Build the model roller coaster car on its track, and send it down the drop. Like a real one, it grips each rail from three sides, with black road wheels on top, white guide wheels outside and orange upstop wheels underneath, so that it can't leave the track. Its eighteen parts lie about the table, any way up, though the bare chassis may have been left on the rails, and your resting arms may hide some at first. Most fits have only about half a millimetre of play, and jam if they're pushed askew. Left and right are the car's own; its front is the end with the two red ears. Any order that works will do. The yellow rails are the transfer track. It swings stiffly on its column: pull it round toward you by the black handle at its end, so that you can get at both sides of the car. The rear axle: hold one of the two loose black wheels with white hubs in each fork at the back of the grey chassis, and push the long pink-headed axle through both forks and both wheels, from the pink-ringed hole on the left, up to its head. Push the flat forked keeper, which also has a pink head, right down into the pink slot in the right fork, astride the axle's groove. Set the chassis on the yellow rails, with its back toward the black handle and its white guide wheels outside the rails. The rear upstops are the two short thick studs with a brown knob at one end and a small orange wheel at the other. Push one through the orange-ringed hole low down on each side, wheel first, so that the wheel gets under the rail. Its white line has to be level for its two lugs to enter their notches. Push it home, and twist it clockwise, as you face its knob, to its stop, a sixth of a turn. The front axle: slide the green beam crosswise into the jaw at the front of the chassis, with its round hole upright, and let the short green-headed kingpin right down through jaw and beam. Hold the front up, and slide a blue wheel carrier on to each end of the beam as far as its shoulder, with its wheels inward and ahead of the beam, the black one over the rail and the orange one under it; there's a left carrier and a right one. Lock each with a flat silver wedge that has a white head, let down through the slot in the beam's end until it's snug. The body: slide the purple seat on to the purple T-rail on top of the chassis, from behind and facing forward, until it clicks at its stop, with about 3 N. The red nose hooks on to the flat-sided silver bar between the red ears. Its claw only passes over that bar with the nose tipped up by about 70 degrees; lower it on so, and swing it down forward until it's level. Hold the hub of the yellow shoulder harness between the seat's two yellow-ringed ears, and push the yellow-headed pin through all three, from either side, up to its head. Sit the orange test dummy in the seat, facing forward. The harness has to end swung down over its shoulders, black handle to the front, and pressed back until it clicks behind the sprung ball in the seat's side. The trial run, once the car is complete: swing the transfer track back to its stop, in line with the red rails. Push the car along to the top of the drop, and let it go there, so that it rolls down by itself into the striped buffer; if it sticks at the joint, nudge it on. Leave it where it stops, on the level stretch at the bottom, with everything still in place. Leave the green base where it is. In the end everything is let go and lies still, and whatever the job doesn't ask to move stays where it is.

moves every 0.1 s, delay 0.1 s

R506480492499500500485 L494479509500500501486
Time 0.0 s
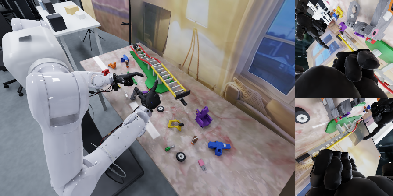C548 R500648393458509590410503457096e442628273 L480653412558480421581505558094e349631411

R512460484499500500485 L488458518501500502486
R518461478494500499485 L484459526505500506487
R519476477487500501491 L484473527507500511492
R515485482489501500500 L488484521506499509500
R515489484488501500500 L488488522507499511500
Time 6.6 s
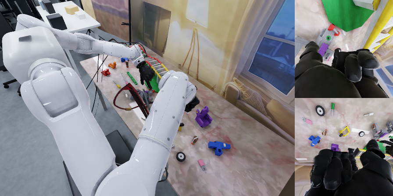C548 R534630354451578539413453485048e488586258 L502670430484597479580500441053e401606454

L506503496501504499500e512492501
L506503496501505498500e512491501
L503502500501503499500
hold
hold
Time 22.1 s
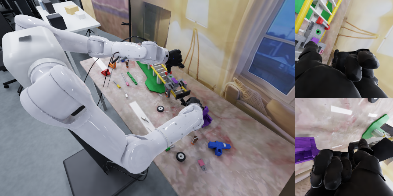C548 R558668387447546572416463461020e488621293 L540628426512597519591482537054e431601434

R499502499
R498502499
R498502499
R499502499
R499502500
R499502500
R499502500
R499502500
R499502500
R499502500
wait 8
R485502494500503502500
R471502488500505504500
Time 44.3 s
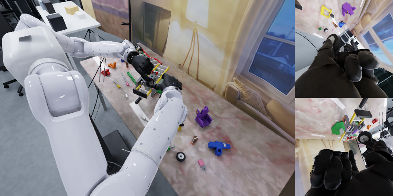C548 R516620376439552560430501428058e476594253 L501625390516584448566452442012e390611453

R487501469502505484492 L487515523515493504491
R486502470503506485494 L487514522515493504491
R482510481503507485492 L487515522515493504491
R477517491503507484494 L487515522514494504491
R473523502503505488500 L489513518512495503491
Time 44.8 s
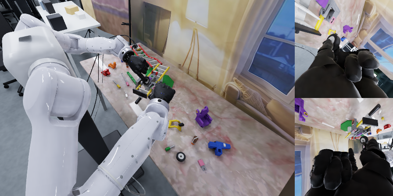C548 R510623364462565566428524435045e455598247 L495631400515595472575471441012e384608457

R473526509503504491500 L490512515511496503491
R474527512503503491500 L490512513510496503491
R473525513502502492500 L491512514510495503491
R473525513501501492500 L491512514510495503491
R474524513501501491500 L491511514510496503491
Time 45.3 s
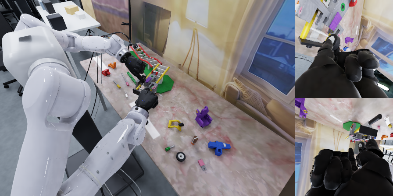C548 R498636368481569570431541440043e442603249 L491637409512599492581486444012e380606458

R484515508501500496500 L494507508506498502491
R483513509499498496500 L494508508506498502491
R478515512497497491500 L492510513509496503491
R472519515497496491500 L491512514510496503491
R472518516497495491500 L494507507505498502491
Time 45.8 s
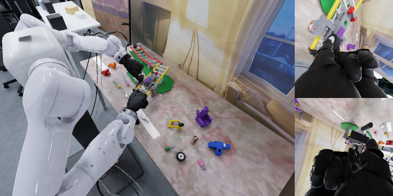C548 R485646374490574567441550436043e439607252 L487641416508599509586498448012e378605459

R471517516496495491500 L496504502
R473516515496495492500 L499502501
R473516515496494492500 L499502501
R473516515496494491500
R473515515497495491500
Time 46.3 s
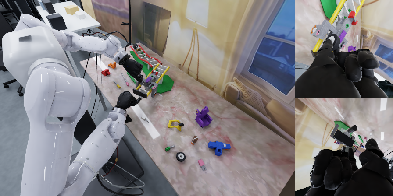C548 R473654381497580560456553427043e439612255 L487642416507599510586499449012e378605459

R475515519496494490500
R476515523494493489500
R484508518496495492500
R491503522497495492500
R494504529495493488500
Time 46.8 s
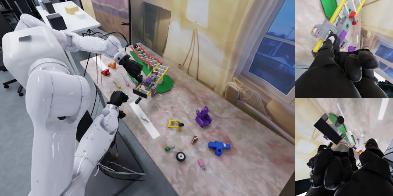C548 R462661390506585553473552419043e439619261 L487642416506599510586500449012e378605459

R499500534495492487500
R504497531496493489500
R506495526497495491500e507516523
R503497515498497495500e501509513
R502497512499498496500
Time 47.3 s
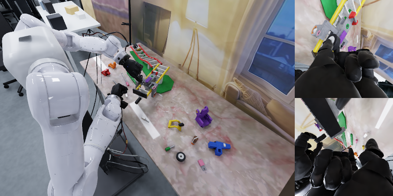C548 R462662403516587546492548412043e444627272 L487642416506599510586500449012e378605459

R503499512498497495500
R503497513499497495500
R503498511499498496500
R501499509499499497500
R501498509499499497500
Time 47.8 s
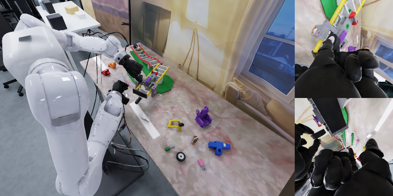C548 R463662408521587544499545411043e446630277 L487642416506599510586500449012e378605459

R501498509499498497500
R502498508499498497500
R501499506
R500499504
hold
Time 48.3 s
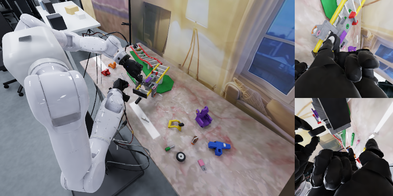C548 R464661411523587543503543410043e447632280 L487642416506599510586500449012e378605459

hold
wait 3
L500502501501499501491
L501505502
L501503499
L501500498
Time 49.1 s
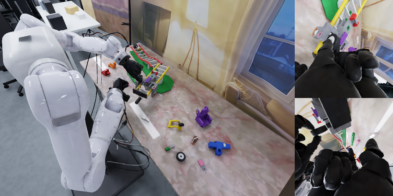C548 R464661412524587543503544410043e447632280 L486644417505599511586501450012e378605459

L501501498
L501503498
L501504498
L500505498
L500506498
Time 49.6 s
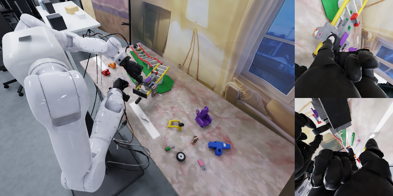C548 R464661412524587543503544410043e447632280 L487645417505599511586501450012e378605459

L500507498
L500507499
L500507498
L501507498
L501505498
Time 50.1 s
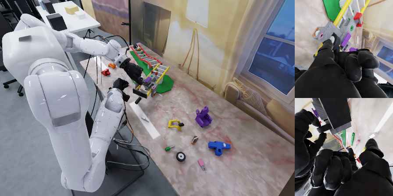C548 R464661412524587543503544410043e447632280 L486649417505599511586501450012e377606458

L501501499
L501499499
hold
L501499499
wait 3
L500499499500500500514
L500499499500500500512
L500499499500500500507
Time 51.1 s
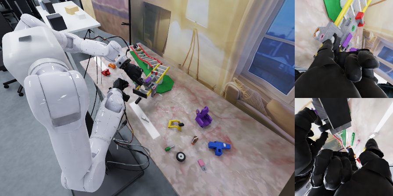C548 R464661412524587543503544410043e447632280 L487650417505599511586501450015e377606458

hold
hold
hold
L500492499500500500506
L499483499500500500506
L500472498500500499508
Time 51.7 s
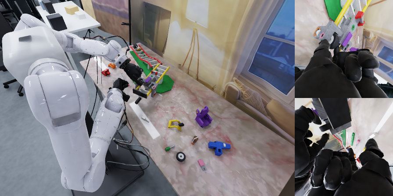C548 R464661412524587543503544410043e447632280 L486648416504599511586501450022e378606458

L500467498500500499506
L500478500
L501491502
hold
hold
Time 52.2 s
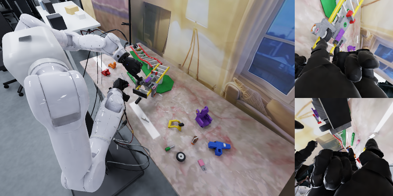C548 R464661412524587543503544410043e448631280 L486638415505599510586500449028e379604459

hold
R507479491496499497514
R513459483493498494514
R520459478496499494514
R521474475497500495509
R521485472496500496500
R520491471497500497500
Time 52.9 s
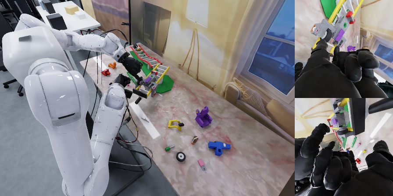C548 R471648402529589535508534406061e452627273 L486638415505599510586501450028e379604459

R522496469497500497500
R522499468497500498500
R514499480
R514500480498500498500
R517499475498499498500
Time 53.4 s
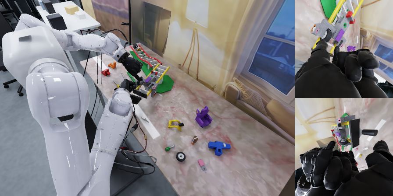C548 R480647389532589531510529405061e457617262 L486638415505599510586501450028e379604459

R522499469498500497500
R514499480
R513501479498500499500e508476485
R517500474498499499500e509469482
R522502469496499497500
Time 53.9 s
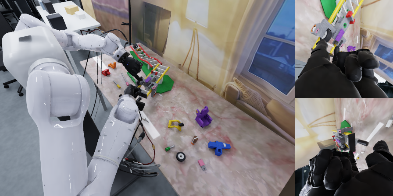C548 R488647377534589529511527404061e460606252 L486638415505599510586501450028e379604459

R514502480497500498500
R513505480498500498500
R516506475498500498500
R521510468496500497500
R514506480497500498500
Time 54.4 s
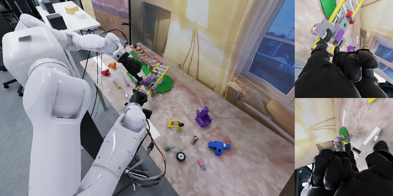C548 R496649364538589526513522403061e460595246 L486638415505599510586501450028e379604459

R514508480497500498500
R516511476497499498500
R521514470496500497500
R513509481497501498500
R513509481497501498500
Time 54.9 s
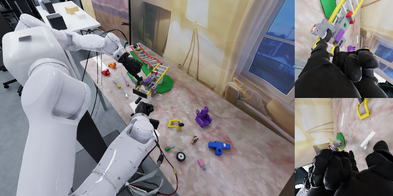C548 R504654353541589521515516402061e457590244 L486638415505599510586501450028e379604459

R516511476497499497500
R521514471497500497500
R514509481
R513508481497500498500
R516510477497499497500
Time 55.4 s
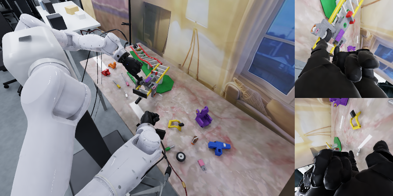C548 R512659342544588517516511402061e456588243 L486638415505599510586501450028e379604459

R521513472496500497500
R514509482497500498500
R514508483
R518511479498499498500
R524514474497500497500
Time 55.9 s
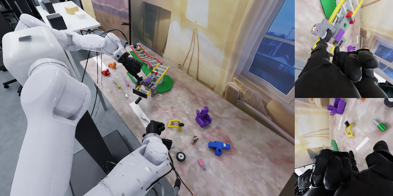C548 R520665330547587513517505402061e457587243 L486638415505599510586501450028e379604459

R515508484
R516510485
R521513483499500499500
R525514480
R516508487
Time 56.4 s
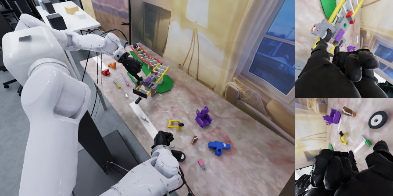C548 R530671321549586511517503401061e462587244 L486638415505599510586501450028e379604459

R514507489499500499500
R514507490
R513507491
R511505493
R509504495
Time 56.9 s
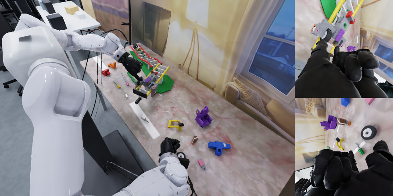C548 R536675316550586510517501401061e466588246 L486638415505599510586501450028e379604459

R507502496
R506502497
R506502497500499499500
R506502497
R506502496
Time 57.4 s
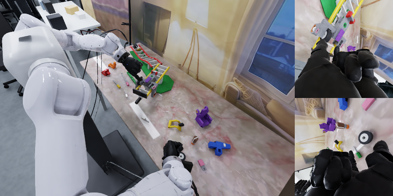C548 R539677313550586510517501401061e468589247 L486638415505599510586501450028e379604459

R504501498
hold
hold
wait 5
R505510501
R509518502499500500500
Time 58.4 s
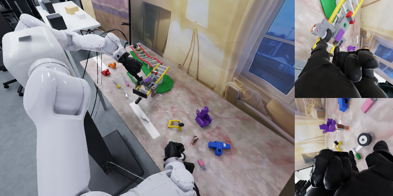C548 R540678313550586510518501402061e470590248 L486638415505599510586501450028e379604459

R510518503
R509514503
R507511502
R506509502500500500494
R505507502500500500494
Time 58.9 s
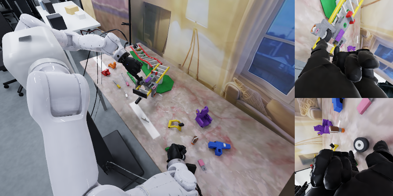C548 R544685313550586509518500402061e473597252 L486638415505599510586501450028e379604459

R504506502
R504507501
R504507501
R503505501500500500493
R501504501500500500493
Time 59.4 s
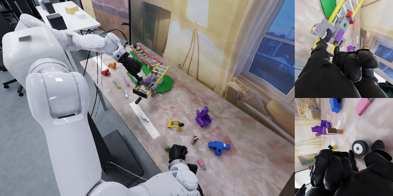C548 R547689314550586509518500402053e474600255 L486638415505599510586501450028e379604459

R500503501500500500482
R499502500500500501485
R499500500500500500492
R499500500500500500492
R499500500500500500492
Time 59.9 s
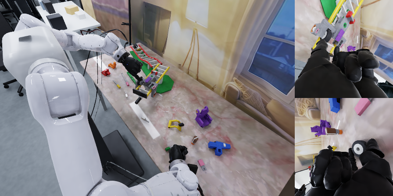C548 R547689314550586509518500402045e474601255 L486638415505599510586501450028e379604459

hold
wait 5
R498484502500500503490 L500491488504497504513
R495468504501501505490 L499481476507495507513
R494462509503501508490 L502480462507497506506
R490467512504501512490 L502490462508496507500
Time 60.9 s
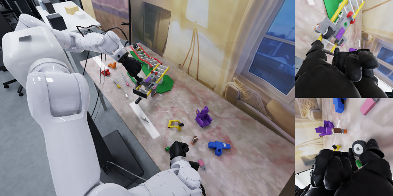C548 R545681316545589510516503401045e474595252 L485635411496598517589511456040e387606457

R493475510504500510490 L501496468506497506500
R494476513504501509490 L501501470505497506500
R492475518504502511490 L501506472507495507500
R492474520504501510490 L501506470506496507500
R492476522504501509490 L501516478504498505500
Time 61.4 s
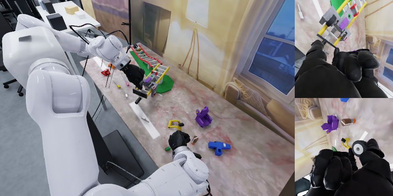C548 R541667323526595516511514402045e476588250 L485634396482594528590528467040e408609448

R491478526504501509490 L501527487503499503500e509500494
R491478528504501509490 L498535490502499503500e503501497
R496485518502500505490 L498521494
R496485518502500504490 L498522496
R493482524503501508490 L500529498
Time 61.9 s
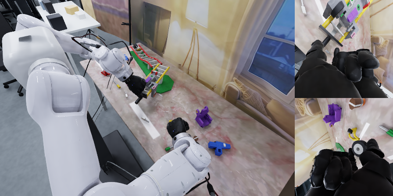C548 R537658334512597521506521402045e477587251 L486645391478592532590532470040e412610444

R490478529504501509490 L497538499
R495487518503500505490 L496525499
R494487518503500505490e506498503 L496510499
R492483524503502508490e507499504
R491478529504501508490
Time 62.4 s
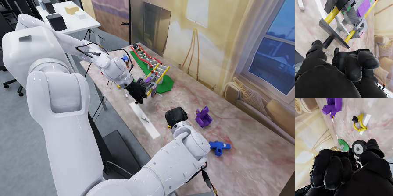C548 R533649345499596527500527404045e479588252 L486655391477592532590533470040e410613444

R494487518502500505490
R494488519503500506490
R491485526504501509490
R490481532505501509490
R494488520503501505490
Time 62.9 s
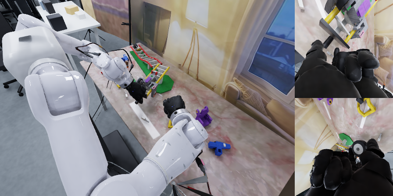C548 R529642357486594532494531405045e482591255 L486656391477592532590533470040e410613444

R494492521503501506490
R490494529504501510490
R488492535505501510490
R489494536505502510490
R489496536505501511490
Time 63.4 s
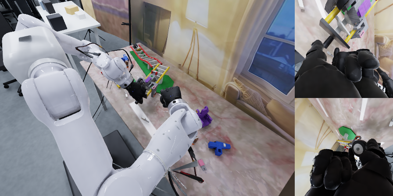C548 R525638371473588538485535408045e483601261 L486656391477592532590533470040e410613443

R488498536505501511490e506518521
R490499535505502511490e506515520
R489500535505502511490
R489500535505502511490
R488501535505502512490
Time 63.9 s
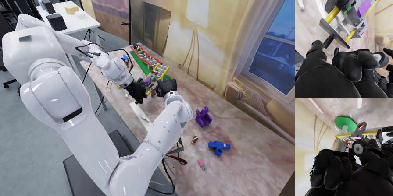C548 R519638388457577546475539411045e484612272 L486656391477592532590533470040e410613443

R489502534505502512490
R490502528505502510490
R491506520505502511490
R491511515504502512490e497509511
R492512512503502510490e497507509
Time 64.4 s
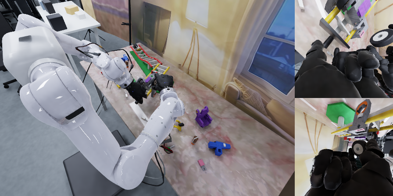C548 R513640403443561555462540417045e482621282 L486656391477592532590533470040e410613443

R495507507502501506490
R496506505502501505490
R496507505502501505490
R495508505502501506490
R496507504502501505490
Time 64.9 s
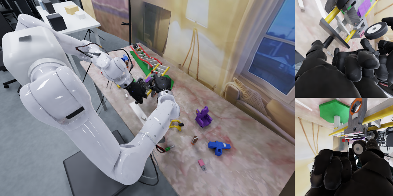C548 R510643405438553558457539418045e480623285 L486656391477592532590533470040e410613443

R496507504502501505490
R496507504502501505490
R496506503501500505490
R498504502
R499502501
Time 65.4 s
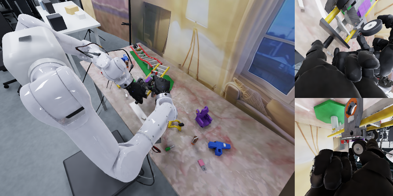C548 R509646407435547560453538420045e478625287 L486656391477592532590533470040e410613443

hold
hold
R501502501
R502505502500498500490
R502504502
R501501501
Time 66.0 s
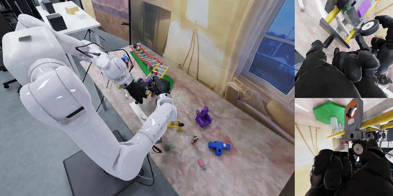C548 R509647407434546559454537419045e479625288 L486656391477592532590533470040e410613443

R500501501
R500504500
R500506500
R500506501
R500506501
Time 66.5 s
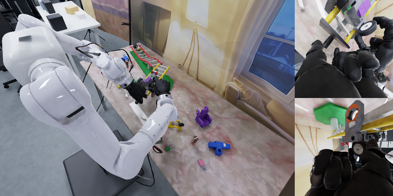C548 R509649407434546559454537419045e479625289 L486656391477592532590533470040e410613443

R499507500e505497501
R499507500e506497500
R500508500
R500508500
R500506500
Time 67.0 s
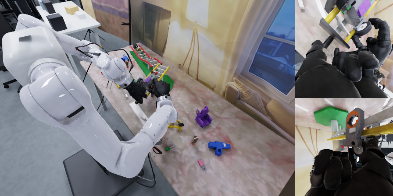C548 R509652407434546559454537419045e480625290 L486656391477592532590533470040e410613443

R500502501
hold
hold
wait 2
R500501500500500500514
R500501500500500500512
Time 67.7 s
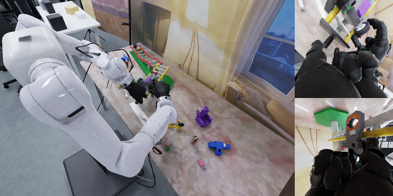C548 R509653408434546559454537419045e480625290 L486656391477592532590533470040e410613443

R500500500500500500505
hold
hold
hold
R506496495500500500506
R510493491500500500506
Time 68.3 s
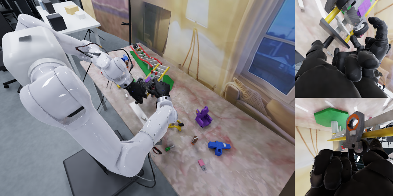C548 R509653407434546559454537419053e480625290 L486656391477592532590533470040e410613443

R510493492
R509494494500500499507
R508494494500500500506
R510494493
R508495494e508492494
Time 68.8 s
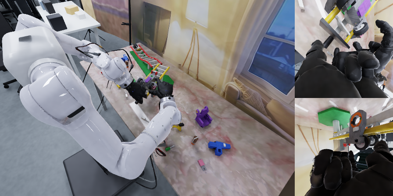C548 R514650404433546559455537419061e482623288 L486656391477592532590533470040e410613443

R507495495e509491495
R506497495
R505497496
R505496496
R504498497
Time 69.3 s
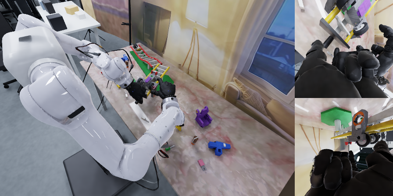C548 R516648402433546559454537419061e484621286 L486656391477592532590533470040e410613443

R503499498
R502499499
R502499499
hold
hold
hold
